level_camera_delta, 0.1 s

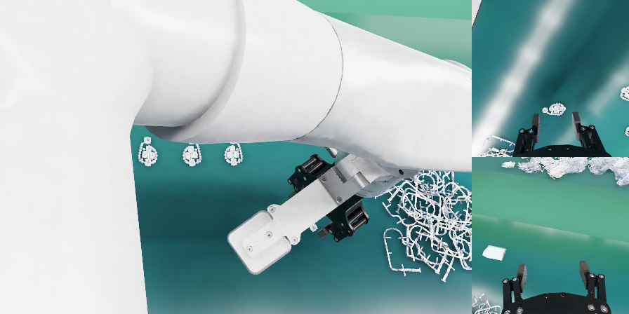R 508 558 360, -26 58 77, 94 -3 33, 71. L 233 664 207, -1 100 0, -63 0 78, 44. Camera 703, 20 91 36, 98 -21 0

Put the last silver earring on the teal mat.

L501508501500500500501
